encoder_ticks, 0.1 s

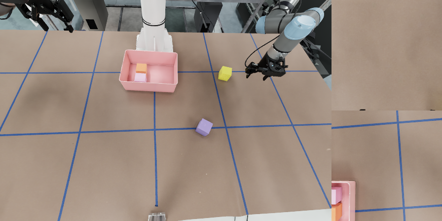R joints 47 -73 149 -132 121 57, 309 -345 356, 0 0 -100, -8 -100 0, 88. L joints -47 -74 -116 -110 -117 -36, 345 577 108, 0 12 -99, -27 -96 -11, 87. Camera 801 8 698, -41 7 -91, 5 100 5
2583,1214,3744,546,3420,2700,88,1519,1203,730,797,719,1641,87

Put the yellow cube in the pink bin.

2583,1214,3744,546,3420,2700,88,1701,1264,628,722,805,1498,87
